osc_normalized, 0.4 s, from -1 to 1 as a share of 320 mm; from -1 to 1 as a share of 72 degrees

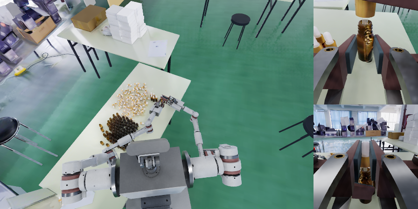R 674 -136 144, 60 80 9, 80 -60 0, 10. L 674 -127 85, 83 -43 -34, -45 -89 1, 21. Camera -156 -25 1334, 54 -4 -84, -11 -99 -2

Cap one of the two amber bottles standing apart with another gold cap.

[-0.001, 0.000, -0.043, 0.001, 0.002, 0.000, 0.94, 0.001, 0.001, -0.003, 0.000, 0.002, 0.001, 0.62]
